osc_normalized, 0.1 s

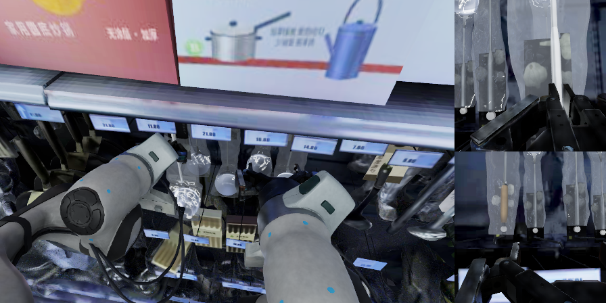R 368 -101 1214, 93 12 -36, -12 99 0, 88. L 480 155 1143, 91 -4 -42, 5 100 1, 11. Camera -10 -68 1605, 72 11 -69, 16 -99 0

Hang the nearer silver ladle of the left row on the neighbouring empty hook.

[0.000, 0.000, 0.000, 0.000, 0.000, 0.000, -1.00, -0.052, 0.000, 0.015, -0.002, 0.013, 0.001, 1.00]
